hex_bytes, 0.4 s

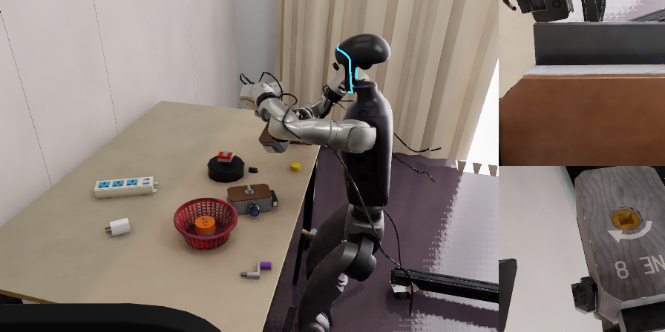R 123 601 1255, -57 1 -82, 75 -40 -52, 81. L 107 545 1195, 62 66 42, 72 -27 -64, 74. Camera 756, 0 51 86, 100 0 0

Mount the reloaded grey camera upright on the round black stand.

88999782B7A07D99A40008537E57D77EEA38650982
